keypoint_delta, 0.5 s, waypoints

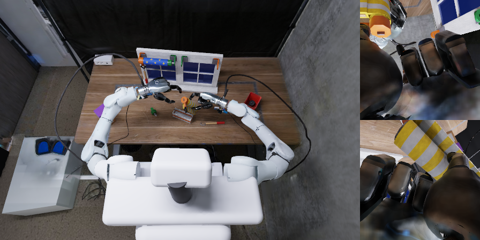R 55 1107 675, -84 49 -23, 31 8 -95, 40, tips -25 -136 245, -24 -189 246, -5 -142 145, 20 -138 143, 37 -147 131. L -37 997 662, 66 75 -2, 56 -48 68, 52, tips -47 136 233, -47 199 231, -20 155 132, 0 156 130, 15 166 116. Camera 1308, -1 89 46, 100 2 0

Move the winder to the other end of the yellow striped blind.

R495501501511507477496503526t500500500i500500500r500500500 L509511500503496503498500496t500501500i500500500
